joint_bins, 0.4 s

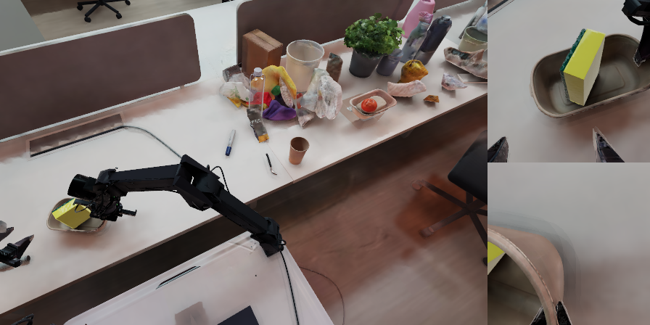R joints 55 128 108 -44 0 86, 310 139 60, 22 35 -91, -47 -78 -41, 5. L joints 31 72 51 -45 52 68, 296 324 164, 61 -54 -58, -70 -71 -8, 57. Camera -202 -86 862, 51 -28 -82, -46 -89 1

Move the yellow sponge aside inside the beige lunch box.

133 148 160 115 125 124 2 116 179 193 61 105 187 162
